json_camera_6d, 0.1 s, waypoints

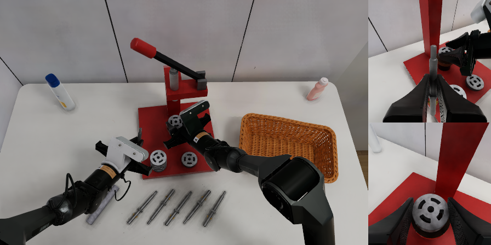R -27 -5 940, -54 -42 73, 80 -53 29, 48. L -131 57 830, 41 -51 76, 89 41 -20, 10. Camera 927, 0 -47 -88
{"right": {"position": [-0.027, -0.005, 0.940], "rotation": [-0.266, -0.741, -0.617, 0.800, -0.527, 0.287], "gripper": 0.048}, "left": {"position": [-0.131, 0.057, 0.830], "rotation": [0.213, -0.756, -0.620, 0.889, 0.413, -0.198], "gripper": 0.010}}

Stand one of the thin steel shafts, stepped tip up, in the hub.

{"right": {"position": [-0.026, -0.001, 0.948], "rotation": [-0.271, -0.735, -0.621, 0.795, -0.535, 0.287], "gripper": 0.004}, "left": {"position": [-0.120, 0.032, 0.842], "rotation": [0.176, -0.711, -0.681, 0.881, 0.422, -0.213], "gripper": 0.000}}
